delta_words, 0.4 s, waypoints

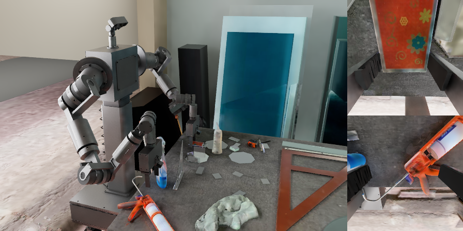R -98 763 1248, 2 100 0, -32 1 -95, 96. L 121 859 1837, 0 100 1, -32 1 -95, 58. Camera 896, 0 34 94, 100 0 0

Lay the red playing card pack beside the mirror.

L left 1 down 16 near 7 ccw 1 close 11
